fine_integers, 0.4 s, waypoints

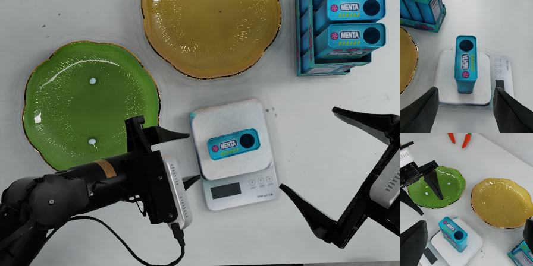R 262 -150 305, 51 68 -52, 81 -58 3, 99. L 254 7 175, 15 -70 -70, -98 -21 1, 55. Camera 288 -29 805, 0 2 -100, -4 -100 -2
26177,-15016,30521,-21449,-11259,-12257,9901,25433,716,17520,19601,-15708,8163,5468

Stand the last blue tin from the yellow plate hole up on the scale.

26193,-15008,30503,-21449,-11285,-12167,9964,25034,2153,20284,19606,-15695,8148,5558
